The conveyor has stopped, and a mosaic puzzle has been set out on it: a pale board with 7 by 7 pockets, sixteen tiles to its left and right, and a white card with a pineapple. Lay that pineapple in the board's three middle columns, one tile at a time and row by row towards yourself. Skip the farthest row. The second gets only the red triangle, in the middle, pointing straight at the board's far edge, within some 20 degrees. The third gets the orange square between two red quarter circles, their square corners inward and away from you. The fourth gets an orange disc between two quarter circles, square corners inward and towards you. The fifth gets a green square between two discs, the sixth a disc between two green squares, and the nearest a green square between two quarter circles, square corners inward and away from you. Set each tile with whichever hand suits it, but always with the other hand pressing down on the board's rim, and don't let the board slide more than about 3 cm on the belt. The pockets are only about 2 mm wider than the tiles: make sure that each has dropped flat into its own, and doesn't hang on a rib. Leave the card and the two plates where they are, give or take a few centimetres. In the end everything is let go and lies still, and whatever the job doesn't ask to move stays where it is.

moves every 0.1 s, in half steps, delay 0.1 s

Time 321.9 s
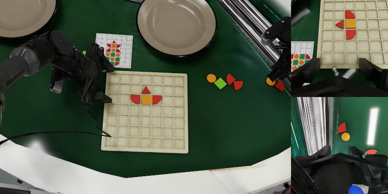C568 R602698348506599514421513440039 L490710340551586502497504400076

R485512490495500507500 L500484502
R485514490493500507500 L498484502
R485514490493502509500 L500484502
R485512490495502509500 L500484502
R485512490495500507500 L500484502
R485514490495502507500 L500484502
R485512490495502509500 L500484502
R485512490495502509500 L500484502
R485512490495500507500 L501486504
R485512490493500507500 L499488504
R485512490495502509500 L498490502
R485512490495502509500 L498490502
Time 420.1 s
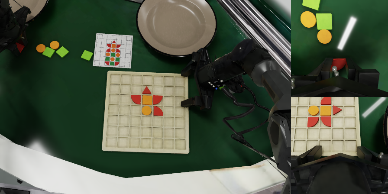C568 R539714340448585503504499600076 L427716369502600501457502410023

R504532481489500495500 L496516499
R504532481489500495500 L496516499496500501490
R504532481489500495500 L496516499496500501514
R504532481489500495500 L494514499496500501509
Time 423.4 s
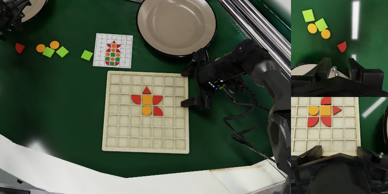C568 R539714340448585503504499600076 L426699370502599515420510441032

R504532481489500495500 L503498504499552510500
R504532481489500495500 L504502503499552510500
R504532481489500495500 L504504503497552510504
R504532481489500495500 L504506503497552510500
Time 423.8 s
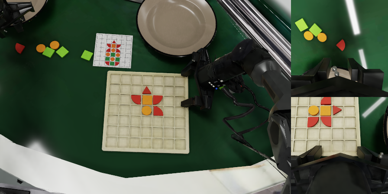C568 R539714340448585503504499600076 L426698370502599515406507465032

R504532481489500495500 L505506505497552510500
R504532481489500495500 L505506505497552510500
R504532481489500495500 L505506505497550510500
R504532481489500495500 L504508503497550510500
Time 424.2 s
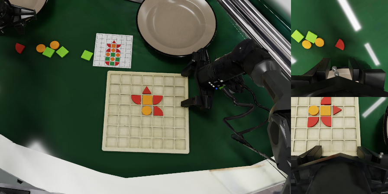C568 R539714340448585503504499600076 L426699371502599514400503492035

R504532481489500495500 L504508503497552510500
R504532481489500495500 L504508503497552510500
R504532481489500495500 L505508505497552510500
R504532481489500495500 L505508505497550510500
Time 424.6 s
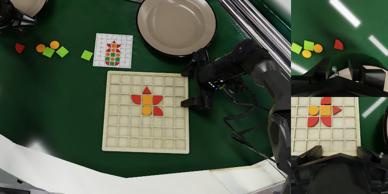C568 R539714340448585503504499600076 L426700371501599512402499519035

R504532481489500495500 L504506503497536506500
R504532481489500495500 L504504501499520504500
R504532481489500495500 L502500502498508502500
R504532481489500495500 L502500502
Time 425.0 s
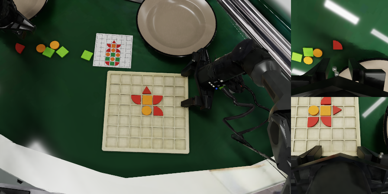C568 R539714340448585503504499600076 L426701372501599511407497536035

R504532481489500495500
R504532481489500495500
R504532481489500495500
R504532481489500495500
R504532481489500495500
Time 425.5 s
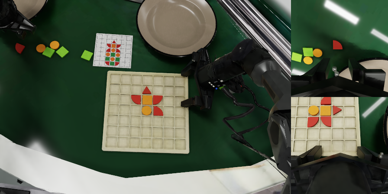C568 R539714340448585503504499600076 L426701372501599511407497537035

R504532481489500495500
R504532481489500495500
R504532481489500495500
R504532481489500495500
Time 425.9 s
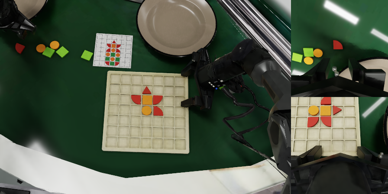C568 R539714340448585503504499600076 L427701372500599511407496538035

R504532481489500495500 L500518500496500499500
R504532481489500495500 L500534498492500499500
R504532481489500495500 L500548498490500499500
R504532481489500495500 L500552498490500499500
R504532481489500495500 L500552500490500499500
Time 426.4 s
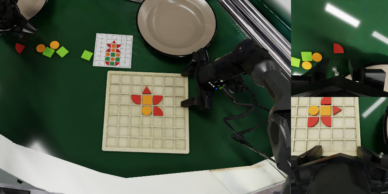C568 R539714340448585503504499600076 L427707371500600506408498538035

R504532481489500495500 L500548502490500499500
R504532481489500495500 L501532504
R504532481489500495500 L500522502
R504532481489500495500 L500518502498500500500
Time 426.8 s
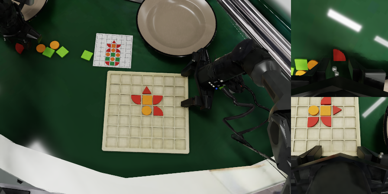C568 R539714340448585503504499600076 L427715371500600500408500538035

R504532481489500495500 L500518500496500501500
R504532481489500495500 L500522498
R504532481489500495500 L500514498
R504532481489500495500 L499514496498498498500
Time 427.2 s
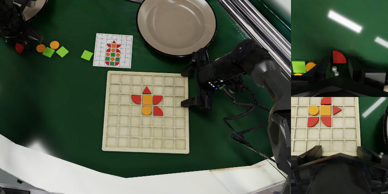C568 R539714340448585503504499600076 L427717371500600498408501538035

R504532481489500495500 L499518496496498499500
R504532481489500495500 L499518494496498501476
R504532481489500495500 L499518490496498501476
R504532481489500495500 L497520490496498501489
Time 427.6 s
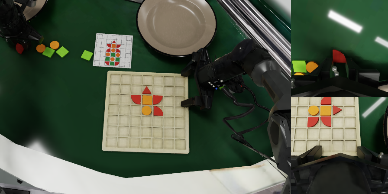C568 R539714340448585503504499600076 L427717371501600498408501539023

R504532481489500495500 L497522490496498499489
R504532481489500495500 L498528488494498499489
R504532481489500495500 L498532486492498499490
R504532481489500495500 L496532486492498501490
R504532481489500495500 L496530486492498501490
R504532481489500495500 L496530486492498499490
R504532481489500495500 L498530486492498499490
R504532481489500495500 L498530486492498499490
R504532481489500495500 L496530486492498501490
R504532481489500495500 L496530486492498501490
R504532481489500495500 L496530486492498499490
R504532481489500495500 L498530486492498499490
R504532481489500495500 L498530486492498499490
R504532481489500495500 L496530486492498501490
R504532481489500495500 L496530486492498501490
R504532481489500495500 L496530486492498499490
R504532481489500495500 L499500492500498500490
R504532481489500495500 L500470500506500501490
R504532481489500495500 L500464500508500501490
R504532481489500495500 L500456498510500501490
R504532481489500495500 L529462492508500499490
R504532481489500495500 L558472484
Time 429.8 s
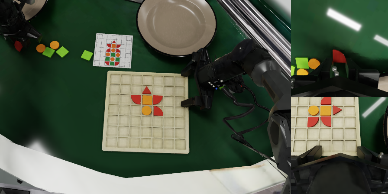C568 R539714340448585503504499600076 L427713371500600502408499539023

R504532481489500495500 L580478481
R504532481489500495500 L561484486
R504532481489500495500 L559486486502498498490
R504532481489500495500 L564488483501498496490
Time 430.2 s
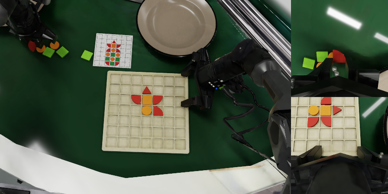C568 R539714340448585503504499600076 L438710370500600503409499541023

R504532481489500495500 L578488478
R504532481489500495500 L560488482
R504532481489500495500 L562490484501498496490
R504532481489500495500 L568492481
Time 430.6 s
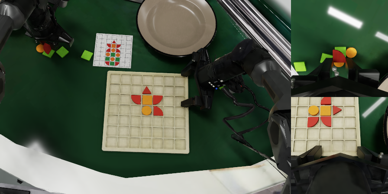C568 R539714340448585503504499600076 L449709367500600503409498542023

R504532481489500495500 L576494480501498496490
R504532481489500495500 L562494484
R504532481489500495500 L552494485
R504532481489500495500 L545494488
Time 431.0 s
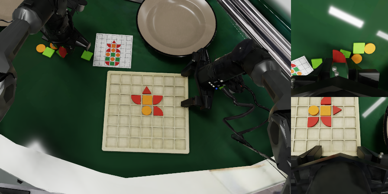C568 R539714340448585503504499600076 L459709365500600503410498544023

R504532481489500495500 L541494491501496496490
R504532481489500495500 L537494493
R504532481489500495500 L532496496
R504532481489500495500 L526498497
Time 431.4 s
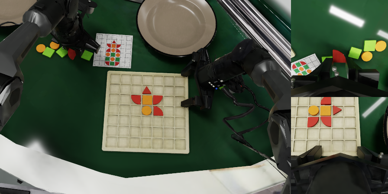C568 R539714340448585503504499600076 L465708364500600504410498544023

R504532481489500495500 L524500495499498496490
R504532481489500495500 L521502493
R504532481489500495500 L521500493
R504532481489500495500 L521500493
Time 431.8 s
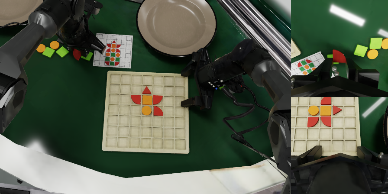C568 R539714340448585503504499600076 L469708363501600505410499544023

R504532481489500495500 L516500496
R504532481489500495500 L510500497
R504532481489500495500 L504500497
R504532481489500495500 L504500497
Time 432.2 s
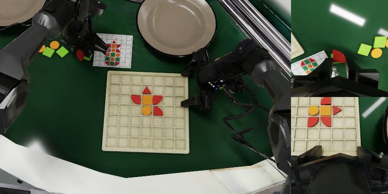C568 R539714340448585503504499600076 L471709363501600505410499544023

R504532481489500495500 L504500497
R504532481489500495500 L504500497
R504532481489500495500 L504500497
R504532481489500495500 L504500497
R504532481489500495500
R504532481489500495500
R504532481489500495500
R504532481489500495500
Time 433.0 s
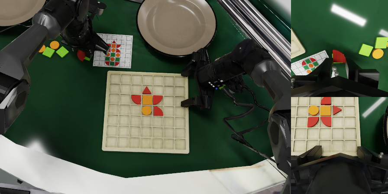C568 R539714340448585503504499600076 L471709363502600504410500543023

R504532481489500495500
R504532481489500495500 L518496483501514496490
R504532481489500495500 L536492467503530492490
R504532481489500495500 L552490455505542489490
R504532481489500495500 L560486452509548489490
R504532481489500495500 L562486453511548489490
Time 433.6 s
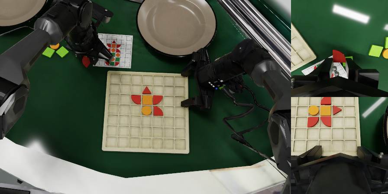C568 R539714340448585503504499600076 L476708357506600503417503555023

R504532481489500495500 L560488454511548489490
R504532481489500495500 L560490454513548488490
R504532481489500495500 L560490454513546488490
R504532481489500495500 L561492456512546486490
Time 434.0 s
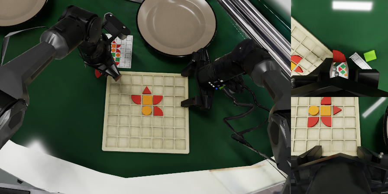C568 R539714340448585503504499600076 L485707348513599505435505575023

R504532481489500495500 L561494456512546486490
R504532481489500495500 L561496456514546486490
R504532481489500495500 L563498455515546488490
R504532481489500495500 L563500455515546488490
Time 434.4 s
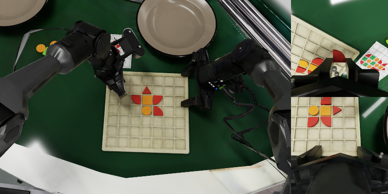C568 R539714340448585503504499600076 L494706340520598505456504590023

R504532481489500495500 L563500455515544488490
R504532481489500495500 L563502455515544488490
R504532481489500495500 L561502458515542488490
R504532481489500495500 L547500472511528489490
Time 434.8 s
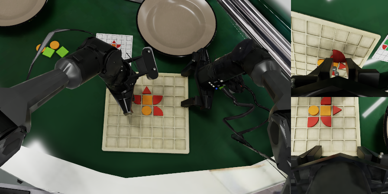C568 R539714340448585503504499600076 L503707332526596505481500598023

R504532481489500495500 L540500479511524489490
R504532481489500495500 L538500481511520490490
R504532481489500495500 L536500481511520490490
R504532481489500495500 L534498481509518491490
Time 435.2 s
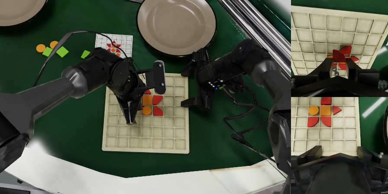C568 R539714340448585503504499600076 L509708327530595504496497600023

R504532481489500495500 L525498491507512493490
R504532481489500495500 L516504498503506496490
R504532481489500495500 L510510503500502498490
R504532481489500495500 L509514505496500501490
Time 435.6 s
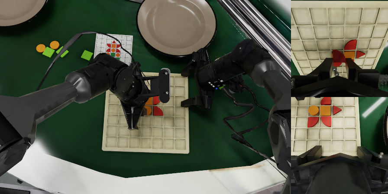C568 R539714340448585503504499600076 L511708325532595504503495600023

R504532481489500495500 L509518505494500501490
R504532481489500495500 L508520503492500503490
R504532481489500495500 L506518503494500501490
R504532481489500495500 L506512501
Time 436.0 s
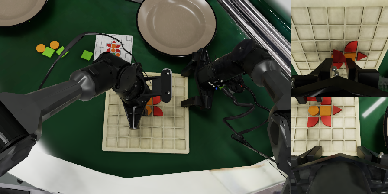C568 R539714340448585503504499600076 L512710325530595501504498600023

R504532481489500495500 L506508501
R504532481489500495500 L506504501
R504532481489500495500 L504504501
R504532481489500495500 L504504501
R504532481489500495500 L506504503
R504532481489500495500 L504504503
R504532481489500495500 L504504503
R504532481489500495500 L504502501
R504532481489500495500 L504502503
R504532481489500495500 L504502503
R504532481489500495500 L504502503
R504532481489500495500 L504502503
R504532481489500495500 L504508503498500500490
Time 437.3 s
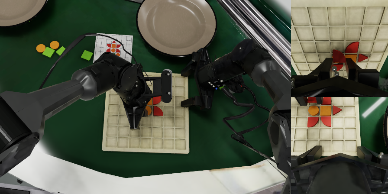C568 R539714340448585503504499600076 L512711325529596500504499600023

R504532481489500495500 L504512503
R504532481489500495500 L503514504
R504532481489500495500 L501514504498500502490
R504532481489500495500 L503516504
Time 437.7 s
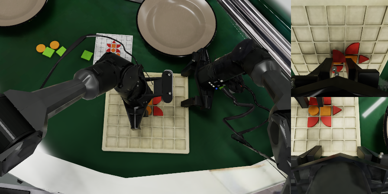C568 R539714340448585503504499600076 L512713325529596499504500600023

R504532481489500495500 L500516502498500502490
R504532481489500495500 L498516500499500504490
R504532481489500495500 L498516498
R504532481489500495500 L496518488497502504490
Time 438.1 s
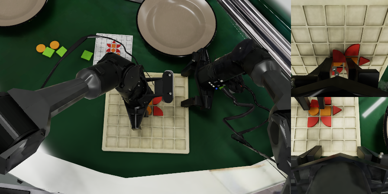C568 R539714340448585503504499600076 L513714325528596498504501600023

R504532481489500495500 L495518478497504504490
R504532481489500495500 L494520471495504507490
R504532481489500495500 L493520463495506507490
R504532481489500495500 L481522466493504507490
R504532481489500495500 L468522474493500509490
R504532481489500495500 L471518480495498507490
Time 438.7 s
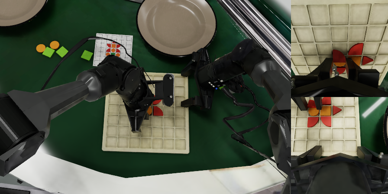C568 R539714340448585503504499600076 L513714324528596498505500600023

R504532481489500495500 L475516481495500507490
R504532481489500495500 L473520481493500509490
R504532481489500495500 L471522480491500509490
R504532481489500495500 L466522486491496509490
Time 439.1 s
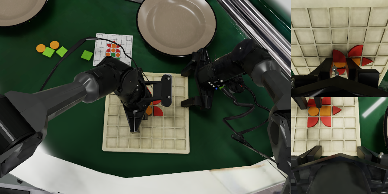C568 R539714340448585503504499600076 L512714324528596499504499600023

R504532481489500495500 L459522493491494509490
R504532481489500495500 L465520495491494509490
R504532481489500495500 L471518494493496507490
R504532481489500495500 L476520489493498507490
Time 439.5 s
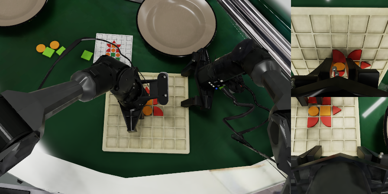C568 R539714340448585503504499600076 L510714324528596499502501600023

R504532481489500495500 L478522489493500507490
R504532481489500495500 L483522482493502507490
R504532481489502495500 L489520477495504507490
R504532481489502495500 L491520475495504507490
R504532481489500495500 L494514489497502504490
R504532481489500495500 L496506499499502504490
R504532481489500495500 L496508497
R504532481489500495500 L496508497
R504532481489500495500 L494508497
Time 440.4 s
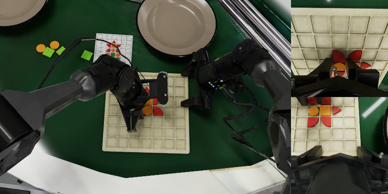C568 R539714340448585503504499600076 L509714324527596498502502600023

R504532481489500495500 L494508497
R504532481489500495500 L494508497
R504532481489500495500 L494508497
R504532481489500495500 L496508497
R504532481489500495500 L496508497
R504532481489500495500 L496508497
R504532481489500495500 L494508497
R504532481489500495500 L494508497
R504532481489502495500 L494508497
R504532481489500495500 L496508497
R504532481489500495500 L496506497498500502514
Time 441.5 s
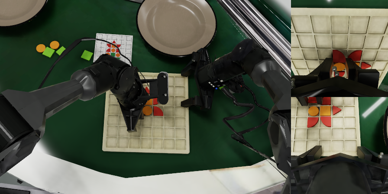C568 R539714340448585503504499600076 L510714324527596498502502600023

R504532481489500495500 L496506499498500502509
R504532481489500495500 L498490500502500498500
R504532481489500495500 L502476502505500495500
R504532481489500495500 L501468504505500493500
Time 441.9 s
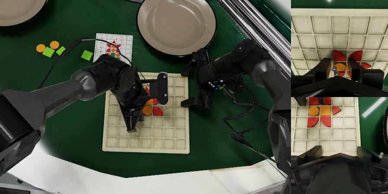C568 R539714340448585503504499600076 L509714324527596497502502600032

R504532481489500495500 L499462508507498493500
R504532481489500495500 L499474508505498495500
R504532481489500495500 L497486508
R504532481489500495500 L497498506500498500478
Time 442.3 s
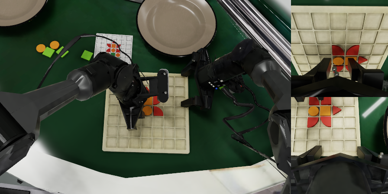C568 R539714340448585503504499600076 L510711325529596500502499600032

R504532481489500495500 L497504504500498500478
R504532481489500495500 L499516504498498502480
R504532481489500495500 L499528504497498504489
R504532481489500495500 L498534500495500505500
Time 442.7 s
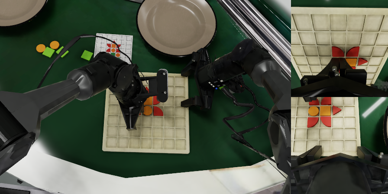C568 R539714340448585503504499600076 L509712324528596499502501600000

R504532481489500495500 L496532497495500505500
R504532481489500495500 L498520488497502504500
R504532481489500495500 L497520476497504504500
R504532481489500495500 L497518474497504504500
R504532481489500495500 L499516474497504504500
R504532481489502495500 L497518474497504504500
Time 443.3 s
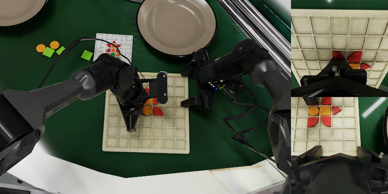C568 R539714340448585503504499600076 L509714324527596497502502600000

R504532481489500495500 L495522474495504505500
R504532481489500495500 L480522488495498505500
R504532481489500495500 L466522502493492507500
R504532481489500495500 L462520501493490505500
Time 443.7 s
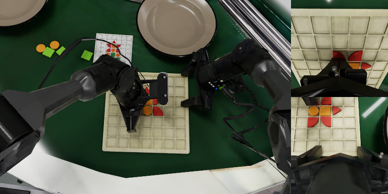C568 R539714340448585503504499600076 L509714324527596498503502600000

R504532481489500495500 L462518499493492505500
R504532481489500495500 L465520495493494507500
R504532481489500495500 L469524494493496509500
R504532481489500495500 L475520493495498507500
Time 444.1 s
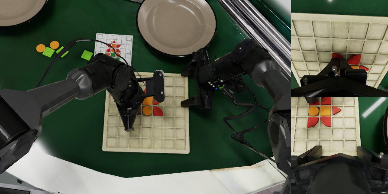C568 R539714340448585503504499600076 L507714324527596497499503600000

R504532481489500495500 L477516495497498506500
R504532481489500495500 L481498496500500502500
R504532481489502495500 L487480494504502499500
R504532481489500495500 L487468494506502497500
R504532481489500495500 L494456497507500495500
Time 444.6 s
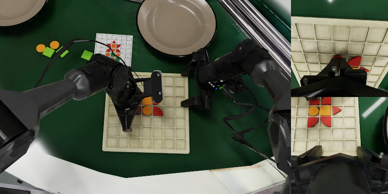C568 R539714340448585503504499600076 L506714324527596498499503600000

R504532481489500495500 L496458499509500493500
R504532481489502495500 L496464499507500493500
R504532481489500495500 L496478501
R504532481489500495500 L498488502
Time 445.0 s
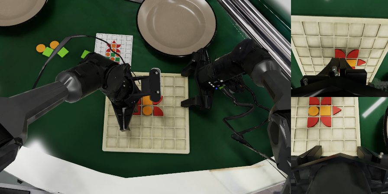C568 R539714340448585503504499600076 L506708323530595501500499600000

R504532481489500495500 L498494502
R504532481489500495500 L498494502
R504532481489500495500 L498494502
R504532481489500495500 L498494500
R504532481489500495500 L498496500
R504532481489500495500 L498496502
R504532481489500495500 L498496502
R504532481489500495500 L498496500
R504532481489500495500 L498496502
R504532481489500495500 L498496502
R504532481489500495500 L498494502
R504532481489500495500 L491492511498484498514
R504532481489500495500 L484490518492468499506
R504532481489500495500 L477488525490456499500
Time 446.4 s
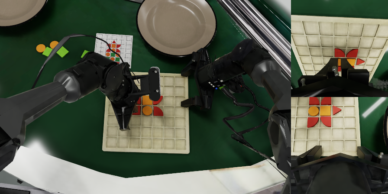C568 R539714340448585503504499600076 L505707324530595501496500600006

R504532481489500495500 L476486529488450500500
R504532481489500495500 L478484533490450499505
R504532481489500495500 L478484533490450499506
R504532481489500495500 L478486531490450499506
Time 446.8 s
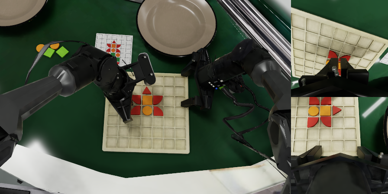C568 R539714340448585503504499600076 L501706328528596502470507595004

R504532481489502495500 L478488531490450499500
R504532481489500495500 L476490531490450499500
R504532481489500495500 L476492531490450501500
R504532481489500495500 L476494531490450501500
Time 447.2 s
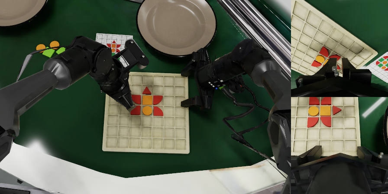C568 R539714340448585503504499600076 L498704332527596504445512583008

R504532481489500495500 L476496531490450501500
R504532481489500495500 L476496531490450499506
R504532481489500495500 L474494532490450499506
R504532481489500495500 L474494532490450501505
